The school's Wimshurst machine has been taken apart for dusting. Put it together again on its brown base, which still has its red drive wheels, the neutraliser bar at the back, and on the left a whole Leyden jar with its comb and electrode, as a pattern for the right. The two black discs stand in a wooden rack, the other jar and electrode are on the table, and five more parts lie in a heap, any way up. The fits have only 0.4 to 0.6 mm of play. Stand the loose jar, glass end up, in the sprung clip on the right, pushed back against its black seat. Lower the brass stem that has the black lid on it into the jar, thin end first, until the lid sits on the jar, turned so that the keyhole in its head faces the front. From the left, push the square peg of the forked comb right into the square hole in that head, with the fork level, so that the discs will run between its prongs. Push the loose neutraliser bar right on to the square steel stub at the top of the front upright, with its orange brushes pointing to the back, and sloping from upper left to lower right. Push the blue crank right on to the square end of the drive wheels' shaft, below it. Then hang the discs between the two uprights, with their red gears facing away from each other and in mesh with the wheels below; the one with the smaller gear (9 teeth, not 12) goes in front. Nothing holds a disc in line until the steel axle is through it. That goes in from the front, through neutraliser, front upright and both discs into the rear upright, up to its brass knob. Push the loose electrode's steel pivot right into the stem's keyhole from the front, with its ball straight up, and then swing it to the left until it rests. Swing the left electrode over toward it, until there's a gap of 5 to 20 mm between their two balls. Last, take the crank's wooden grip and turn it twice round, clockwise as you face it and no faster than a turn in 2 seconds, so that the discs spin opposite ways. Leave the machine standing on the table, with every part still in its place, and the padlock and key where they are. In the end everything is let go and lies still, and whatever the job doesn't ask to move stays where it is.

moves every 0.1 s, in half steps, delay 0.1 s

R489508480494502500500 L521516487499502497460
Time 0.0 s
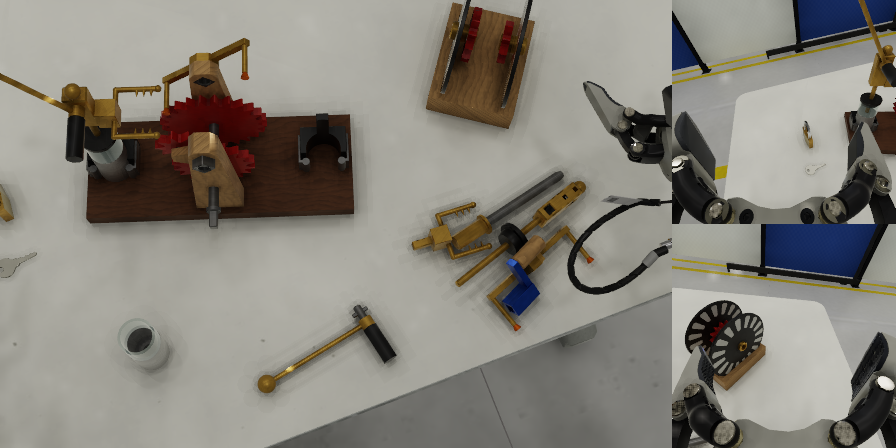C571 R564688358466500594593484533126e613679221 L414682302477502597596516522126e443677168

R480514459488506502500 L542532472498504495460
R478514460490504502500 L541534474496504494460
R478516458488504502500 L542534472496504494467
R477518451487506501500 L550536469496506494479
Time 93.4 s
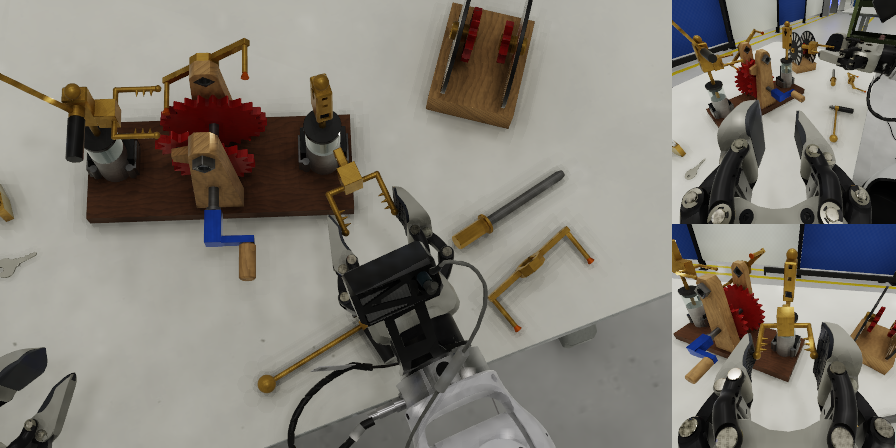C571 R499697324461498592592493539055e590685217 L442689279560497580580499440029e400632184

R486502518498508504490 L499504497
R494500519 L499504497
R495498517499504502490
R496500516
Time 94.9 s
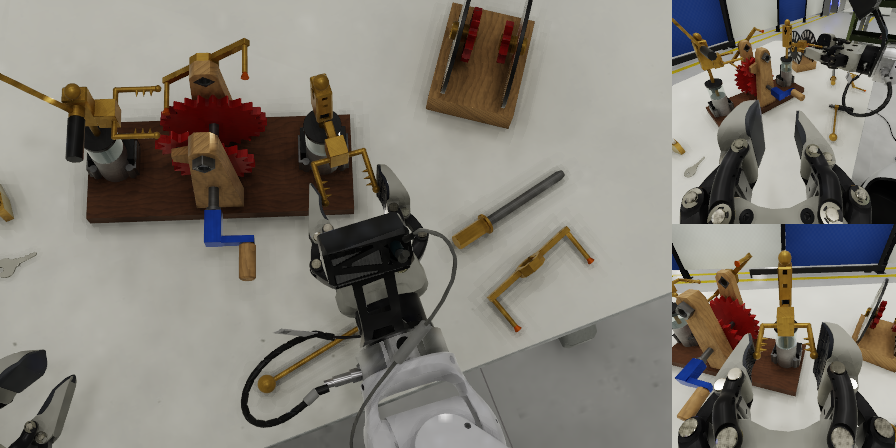C571 R496698331469498595595498531055e579686219 L442690279560498580580499440029e400632184

R500498506
R500500506
R500500506
R500500504
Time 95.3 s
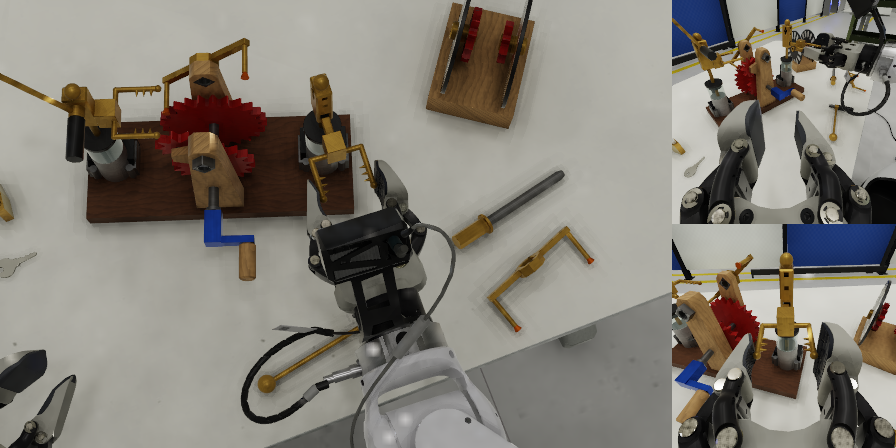C571 R496698332468498595595498532055e579686220 L442690279560498580580499440029e400632184

R498500504
hold
R498500504
R498500504
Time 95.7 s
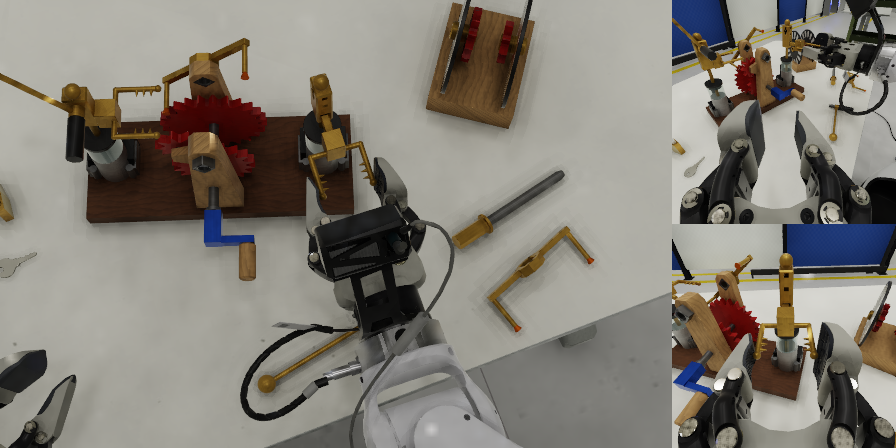C571 R495698332468498595595498532055e578686220 L442690279560498580580499440029e400632184

R500498504
R500498504
R498500506
R498500506
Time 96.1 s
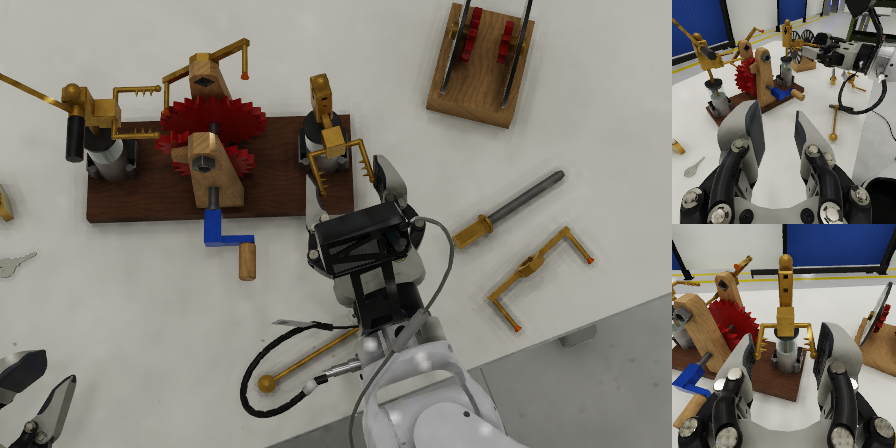C571 R495698333468498595595498532055e578686221 L442690279560498580580499440029e400632184

R498500506
R498500506
R498500506
R498500506
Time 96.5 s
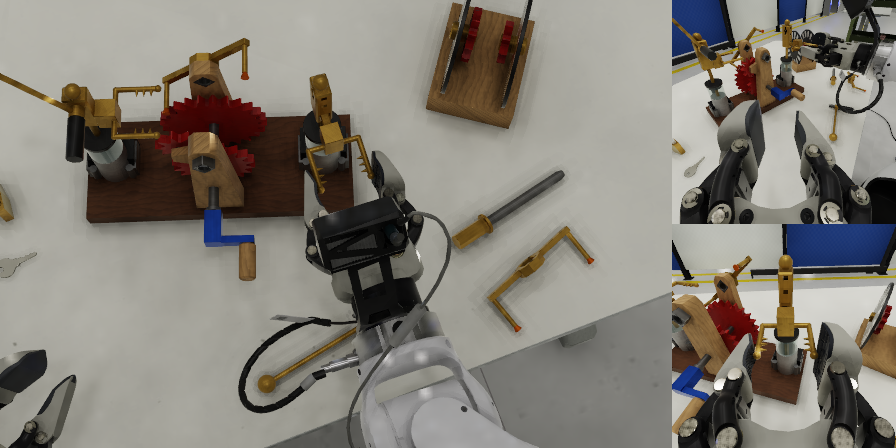C571 R495698334468498595595498532055e577686221 L442690279560498580580499440029e400632184

R498500506
R498500506
R500500506
R500500506
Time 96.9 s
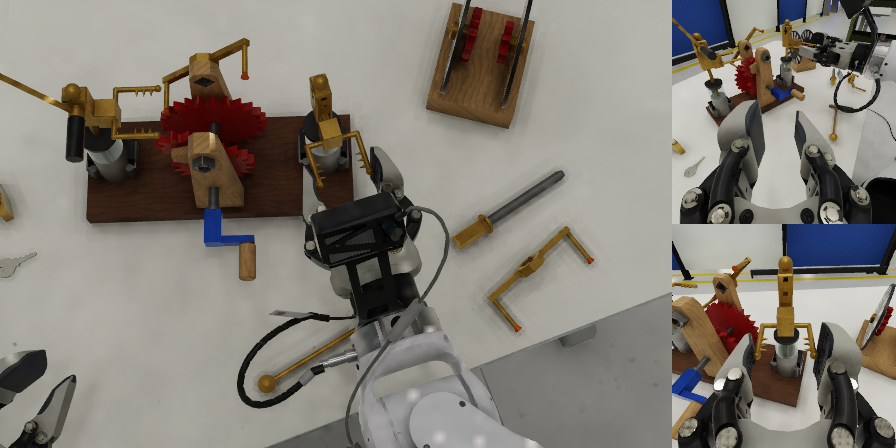C571 R495698335468498595595498532055e577686222 L442690279560498580580499440029e400632184

R498500506
R498500506
R498500506
R498500506
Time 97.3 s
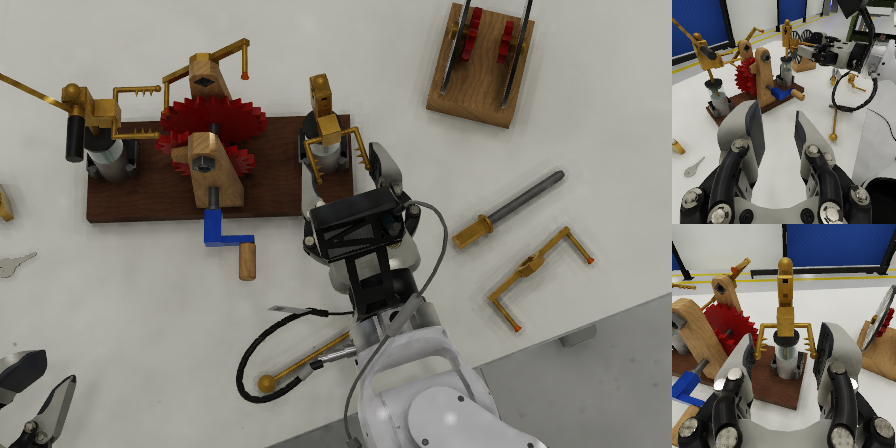C571 R494698336468498595595498532055e576686223 L442690279560498580580499440029e400632184

R497500507
R498500506
R498500506
hold
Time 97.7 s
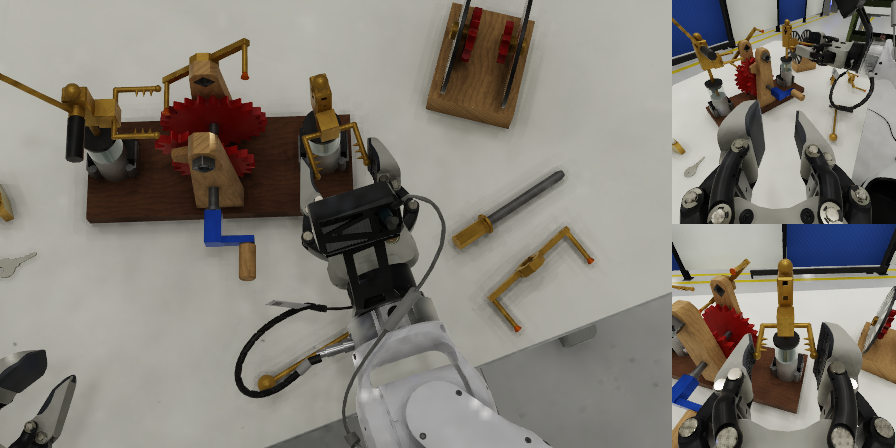C571 R494698337468498595595498532055e576686224 L442690279560498580580499440029e400632184

hold
R500500500
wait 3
R500500500500500500514
R500500500500500500509
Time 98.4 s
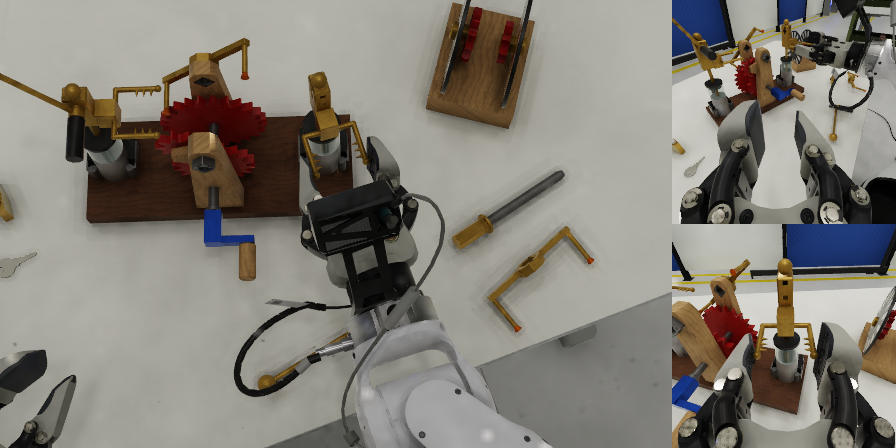C571 R494698337468498595595498532056e576686224 L442690279560498580580499440029e400632184

R500500500500500500507
hold
hold
hold
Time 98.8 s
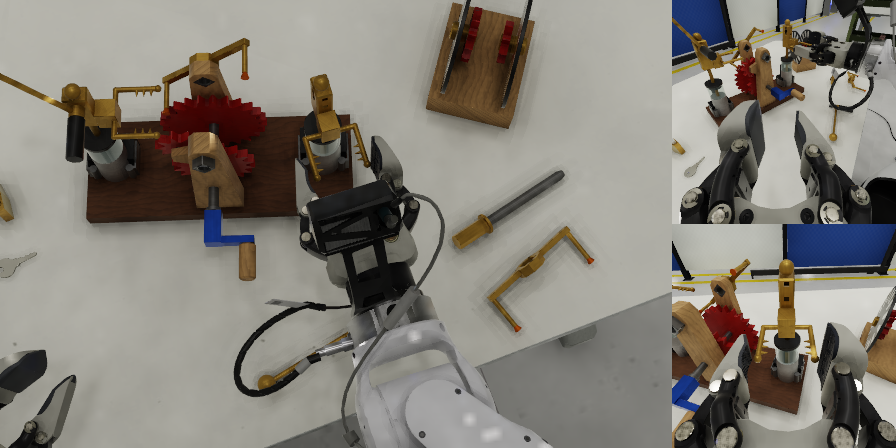C571 R494698337468498595595498532063e576686223 L442690279560498580580499440029e400632184

R506500481
R512500466
R512506462
R507504477
R506502481
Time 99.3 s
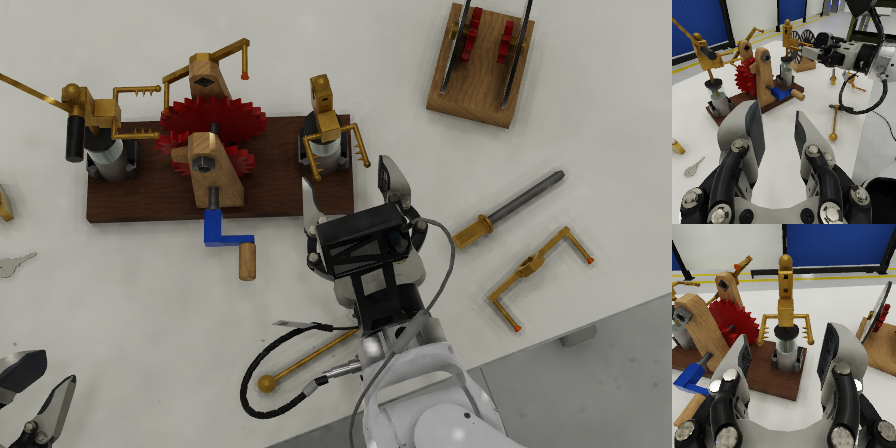C571 R495697332468498595595499532063e578686220 L442690279560498580580499440029e400632184

R507500479
R505502478
R506502481
R505502483
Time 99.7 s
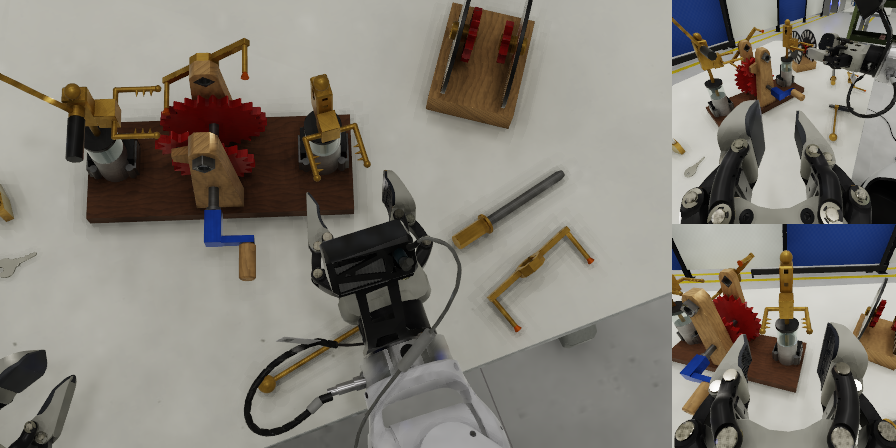C571 R497697329468498595595499532063e580686217 L442690279560498580580499440029e400632184

R505502483
R505500483
R505502487
R503502493
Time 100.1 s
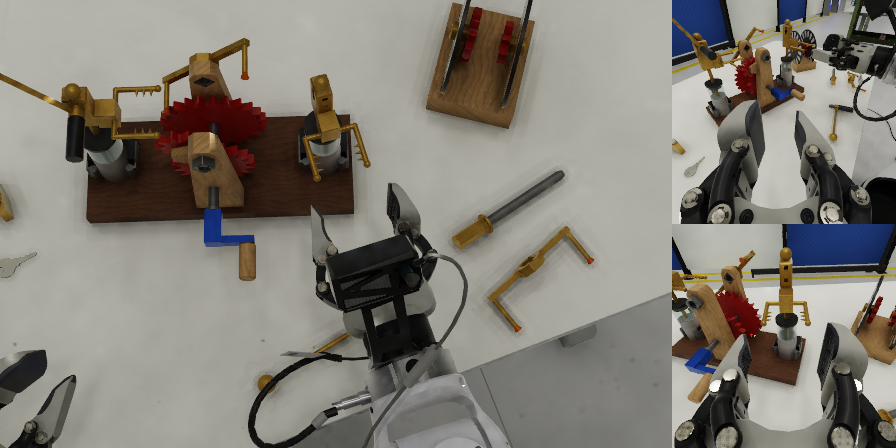C571 R497698326468498595595499532063e581686215 L442690279560498580580499440029e400632184

hold
hold
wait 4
R505498504495490496460
R511498511489480491460
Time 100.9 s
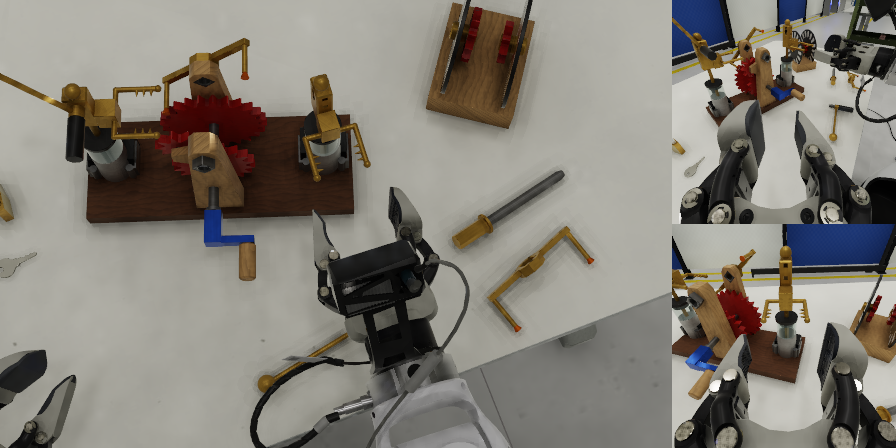C571 R498698325468498595595498532063e582686215 L442690279560498580580499440029e400632184

R521496517486476488460
R522492520486474488468
R523488523488474488479
R524488525486474488494
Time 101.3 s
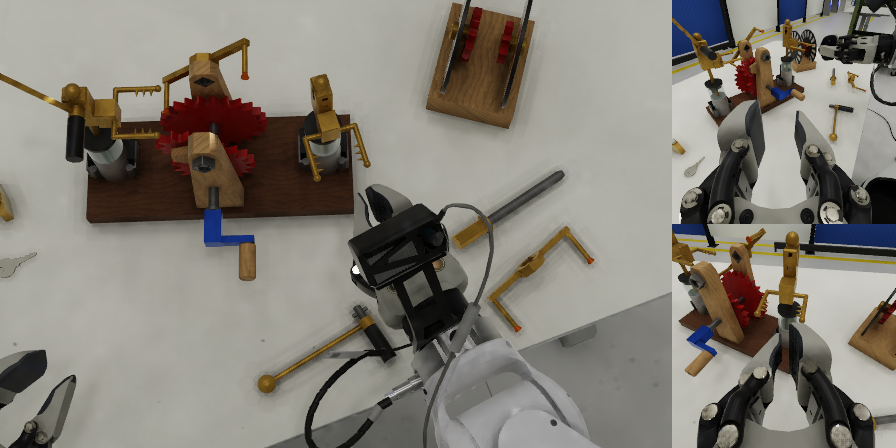C571 R500699326452512587587496548006e593685219 L442690279560498580580499440029e400632184

R524490525486474488500
R524486525487474490500
R524490525485474489500
R526488526486476488500
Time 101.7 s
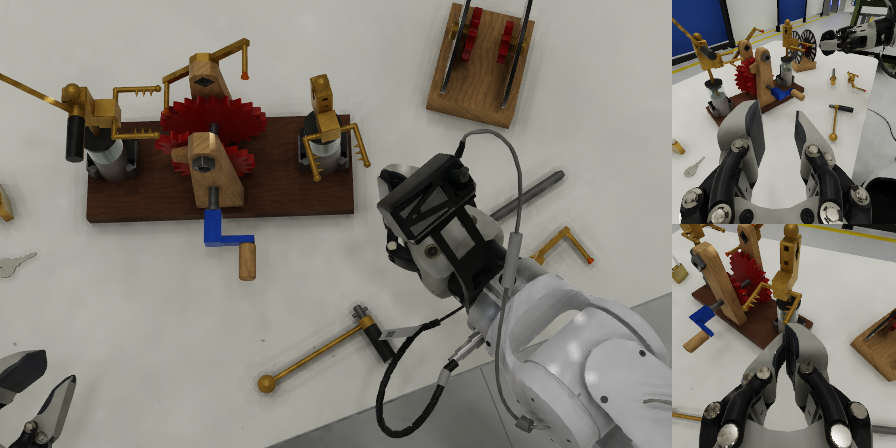C571 R504699328436528571573497568000e604682229 L442690279560498580580499440029e400632184

R519492532488476488500
R510494532489476489500
R508498527494486493500
R500498522
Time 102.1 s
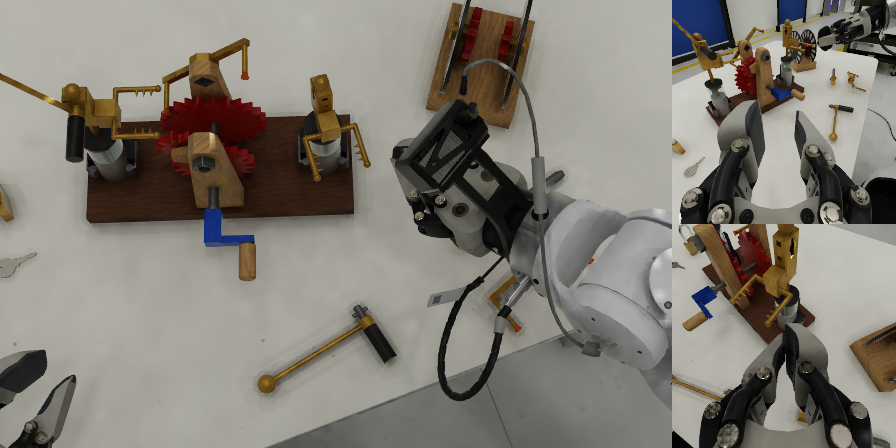C571 R507699332427540556560499580000e608680239 L442690279560498580580499440029e400632184

R492506514
R487506510
R485504509
R485504509
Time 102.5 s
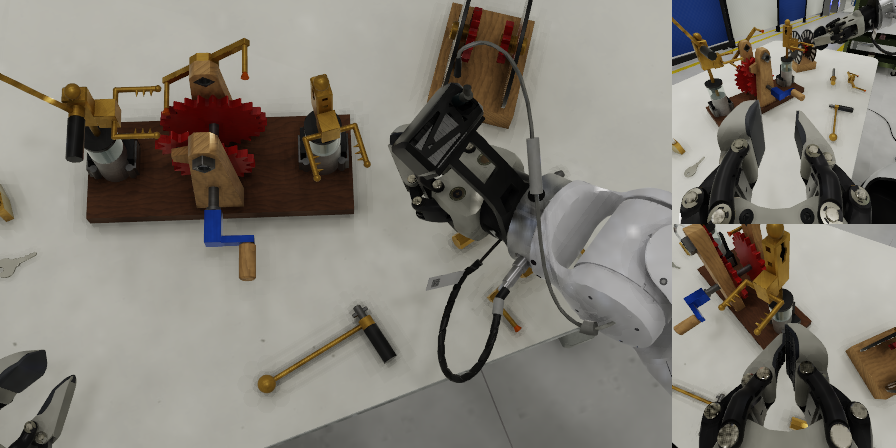C571 R506700334427540555560499580000e607679242 L442690279560498580580499440029e400632184

R487504510
R491504505
R495500502
hold
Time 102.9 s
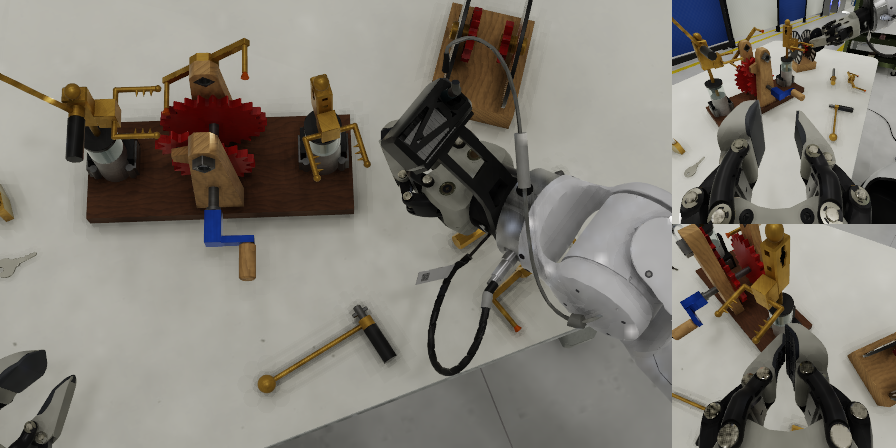C571 R504701336427540555560499580000e605680243 L442690279560498580580499440029e400632184

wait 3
R492500499498500499500
R484500496
R480498492498504499500
R481500488498506499500
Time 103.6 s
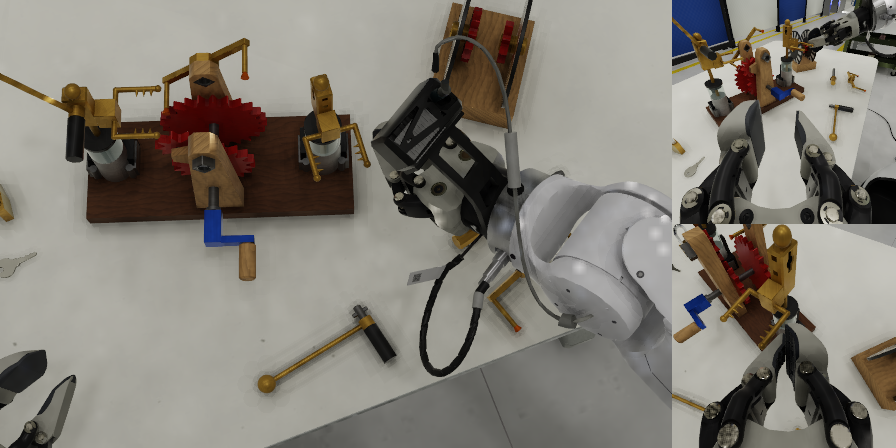C571 R502701335427541555560499580000e603680243 L442690279560498580580499440029e400632184

R478498484499508502500
R481500483499512502500
R477500482500512500500
R475500483500514500500
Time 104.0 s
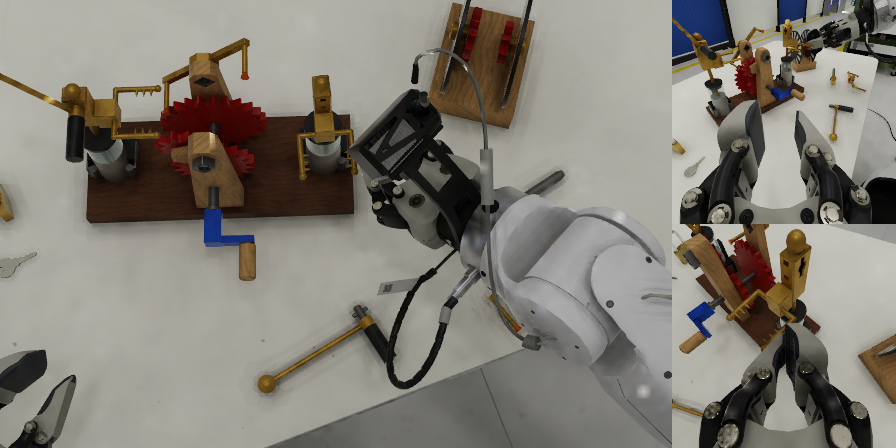C571 R498701334432541560566499575000e599682241 L442690279560498580580499440029e400632184

R471500486499514502500
R468500484497514501500
R467502491497516501500
R464500494499518502500
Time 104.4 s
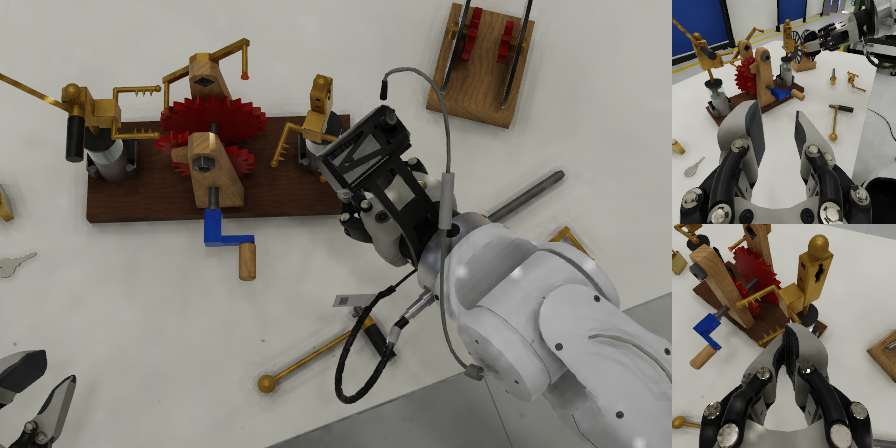C571 R494701332438542567573499568000e594684239 L442690279560498580580499440029e400632184

R465500501500518500500
R464500502500516500500
R469498507499516502500
R470498509499516502500
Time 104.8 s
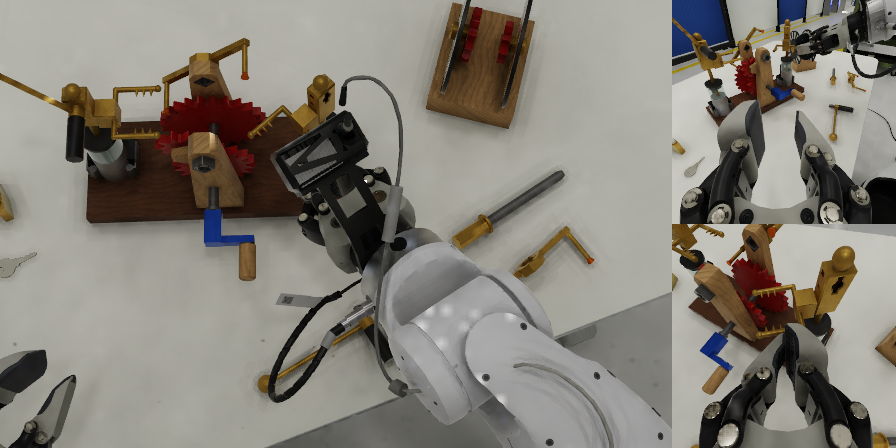C571 R487701333449541575583499556000e583685238 L442690279560498580580499440029e400632184

R480500507500510500500
R482500506500508500500
R487500510500512500500
R486498507499508502500
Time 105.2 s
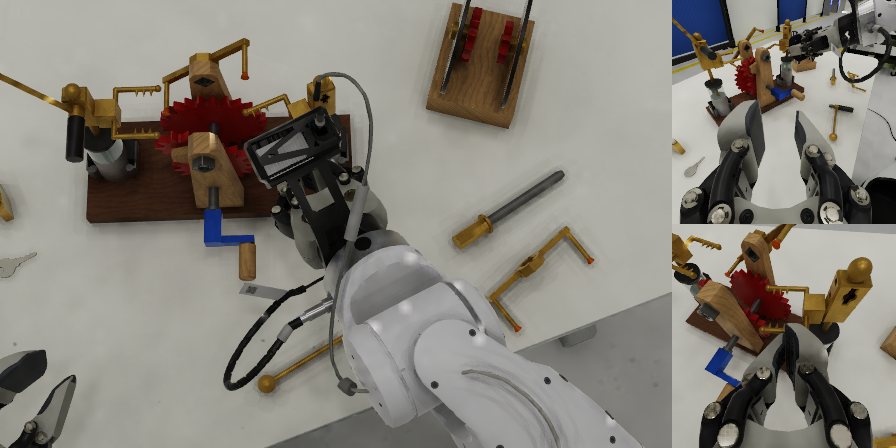C571 R483701335456541580587499549000e576684238 L442690279560498580580499440029e400632184

R488500508500506500500
R491500511500508500500
R490498509500508500500
R492498510500508500500
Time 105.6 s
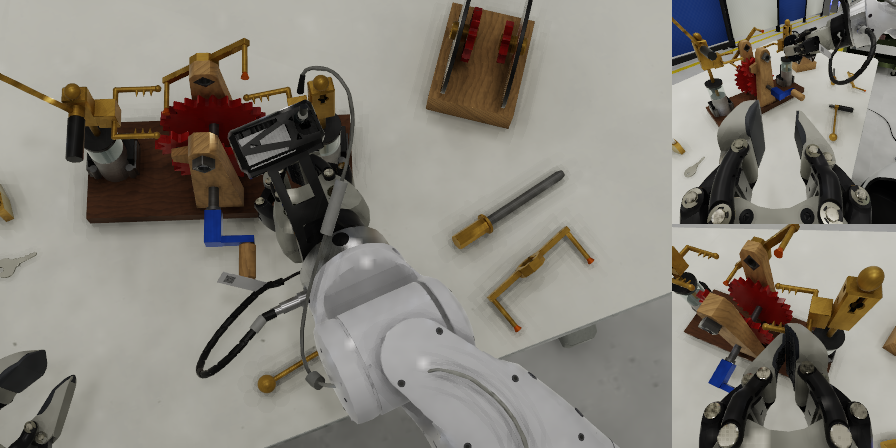C571 R481701337460541582590499544000e572684239 L442690279560498580580499440029e400632184

R491498511500508500500
R495498507
hold
hold
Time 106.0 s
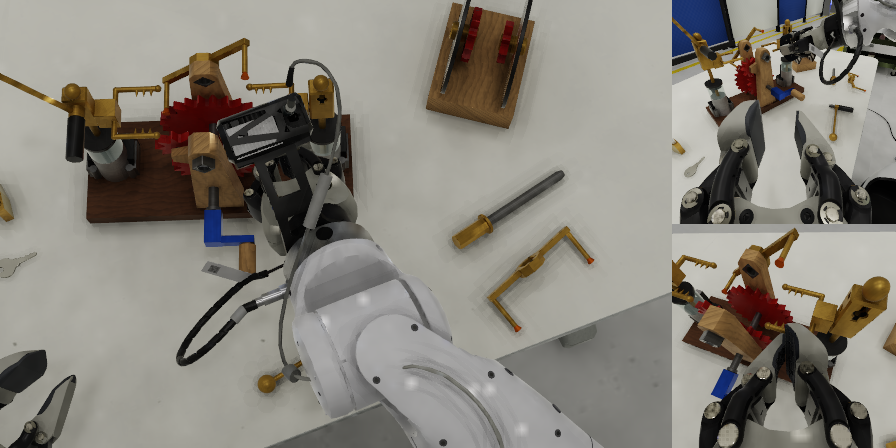C571 R480701339463541583591499540000e568683240 L442690279560498580580499440029e400632184

hold
Le507518477
Le516536457
L500506496e523548449
L504516491e530552448
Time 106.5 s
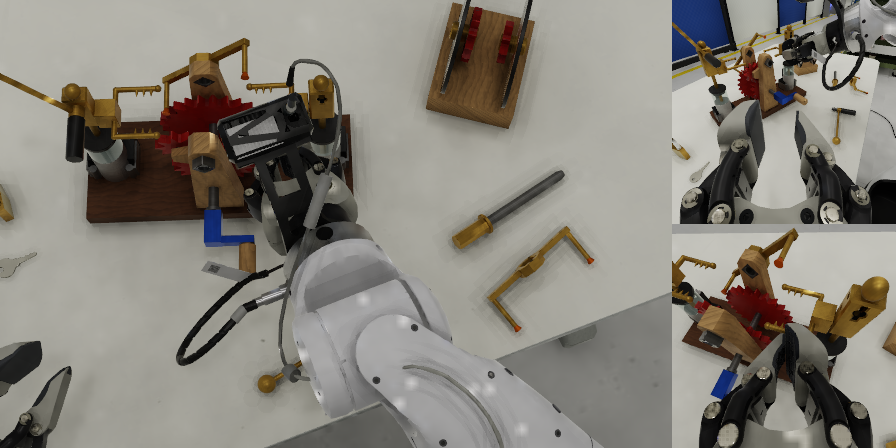C571 R480701339464541583592499540000e568683240 L442687281560496580580500440029e402636179

L506524485493500501500e535556447
L508530480490502502500e542560446
L510532476488504502500e552568442
L502526479491502501500e565578438
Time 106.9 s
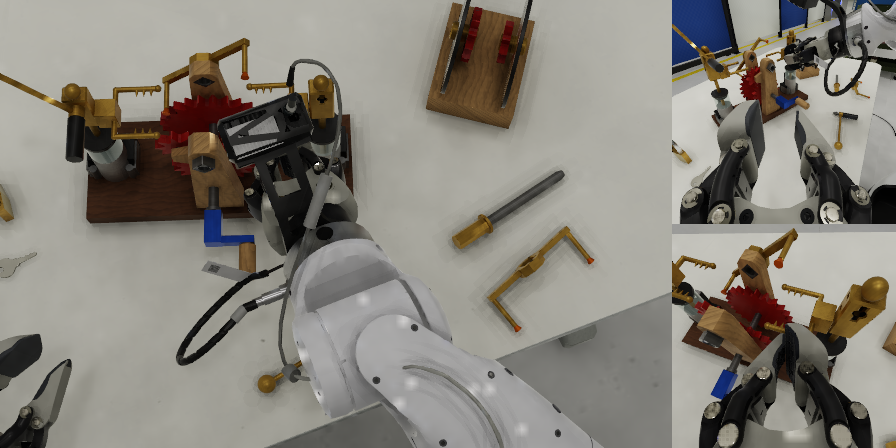C571 R480701339464541583592499540000e568683240 L442687282560495580580500440029e405643174

L498526480492500503500e577590435
L492528477492498503500e590598434
L487530475491496505500e587590437
L478532474490496504500e577574441
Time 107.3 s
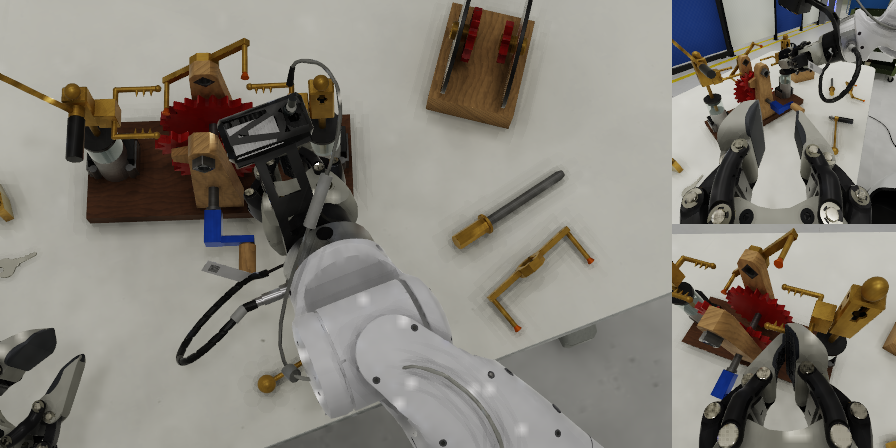C571 R480701339464541583592499540000e568683240 L445686283562493579579499438029e409649172

L473534471489494506500
L470538468489494506500
L478536469489496506500e551542456
L480534474489496506500e552544459
